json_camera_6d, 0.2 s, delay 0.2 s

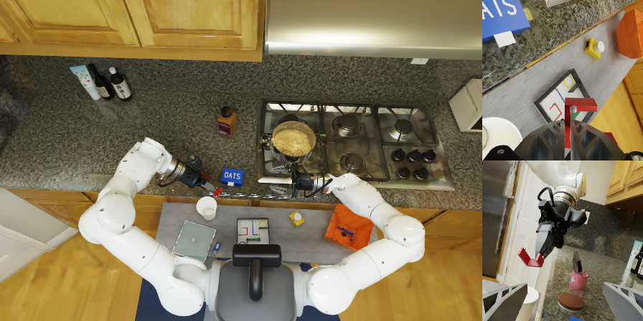R 123 73 1105, -100 -8 -1, 7 -96 27, 57. L -105 124 1133, 72 46 51, 54 7 -84, 4. Camera 1172, -1 -51 -86
{"right": {"position": [0.123, 0.073, 1.105], "rotation": [0.032, -0.268, -0.963, 0.072, -0.960, 0.269], "gripper": 0.057}, "left": {"position": [-0.105, 0.124, 1.133], "rotation": [0.423, -0.883, 0.202, 0.544, 0.070, -0.836], "gripper": 0.004}}

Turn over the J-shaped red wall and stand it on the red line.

{"right": {"position": [0.123, 0.075, 1.106], "rotation": [0.028, -0.269, -0.963, 0.067, -0.960, 0.270], "gripper": 0.057}, "left": {"position": [-0.050, 0.101, 1.116], "rotation": [0.323, -0.925, 0.199, 0.419, -0.049, -0.907], "gripper": 0.000}}
